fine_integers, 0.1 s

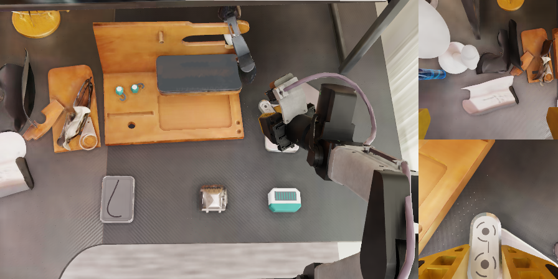R 356 -236 30, 61 36 -71, 52 -86 1, 21. L 271 324 314, 47 0 -88, 3 -100 1, 94. Camera 2 -4 870, 33 -12 -94, -3 -99 11
35567,-23575,3047,-26324,-7395,-10877,2120,27106,32416,31404,30412,501,7643,9400

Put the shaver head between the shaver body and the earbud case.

35973,-23532,6958,-26081,-7554,-11873,1569,27116,32413,31430,30406,497,7661,9400
